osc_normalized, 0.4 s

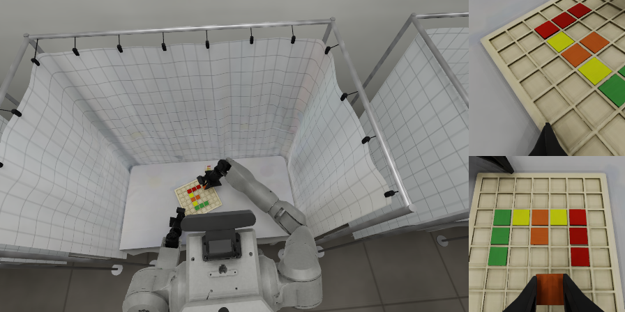R 488 107 75, -26 60 -76, 92 40 1, 22. L 358 239 19, 78 -13 -62, -24 -96 -11, 0. Camera 37 -30 1355, 44 -3 -90, -7 -100 0

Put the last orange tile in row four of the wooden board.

[-0.034, 0.005, -0.173, -0.006, 0.016, -0.017, 0.65, 0.000, 0.000, 0.000, 0.000, 0.000, 0.000, 1.00]
